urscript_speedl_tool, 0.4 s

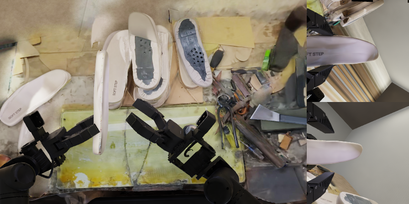R -71 848 234, -80 -29 53, 9 81 57, 108. L -143 879 196, 88 -33 35, -8 -82 -57, 84. Camera 1094, 0 96 27, 100 0 0

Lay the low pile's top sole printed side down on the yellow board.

speedl(in_tool([-0.041, -0.002, 0.095, 0.00, 0.00, 0.00]), a=5) # right
rq_move(0) # right
speedl(in_tool([0.000, 0.000, 0.000, 0.00, 0.00, 0.00]), a=5) # left
rq_move(105) # left
